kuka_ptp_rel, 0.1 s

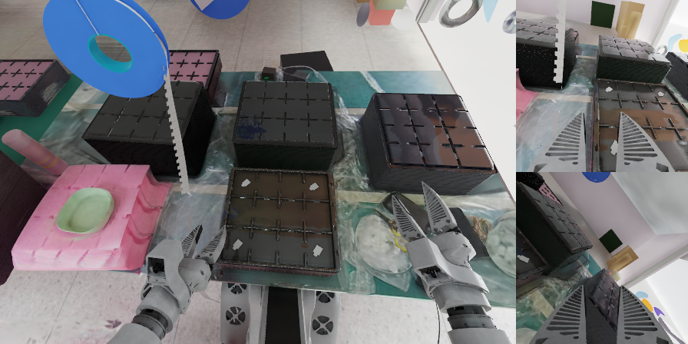R joints -136 -41 5 -145 -17 -27 -13, 471 -288 276, 98 0 -20, 16 -62 77, 59. L joints 139 26 -9 -160 -47 42 28, 378 194 203, 81 -12 -57, -5 -99 15, 58. Camera 212 29 780, 52 8 -85, 8 -100 -5

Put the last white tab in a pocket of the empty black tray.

END
